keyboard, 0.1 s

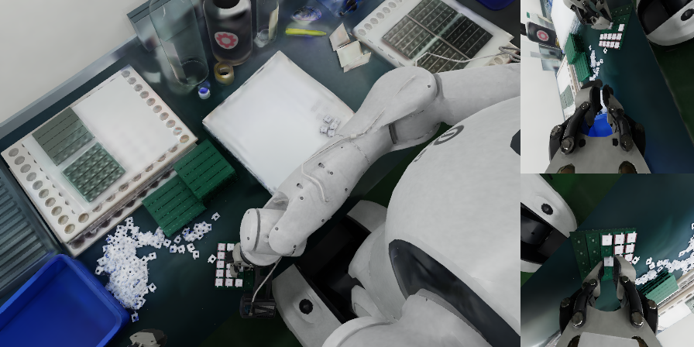R -45 788 20, -27 94 -22, -96 -27 3, 15. L -201 690 -113, 37 58 73, 22 71 -67, 0. Camera 819, 0 95 30, 100 0 0

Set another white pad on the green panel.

R> d1 f1 x6
